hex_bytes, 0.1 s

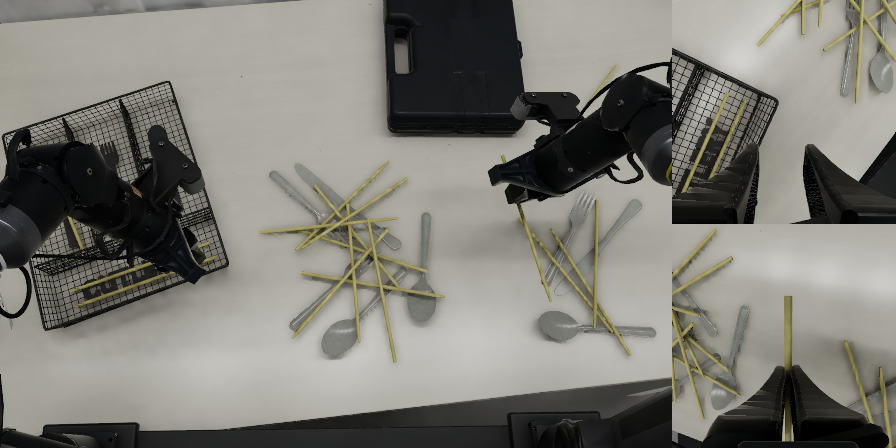R 253 728 333, -29 96 2, 94 28 20, 4. L -172 704 243, 31 95 1, 69 -21 -70, 31. Camera 849, 2 93 37, 100 -2 0

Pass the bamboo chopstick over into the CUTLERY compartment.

7F575482C88981D835FFF863889825799841753AF0
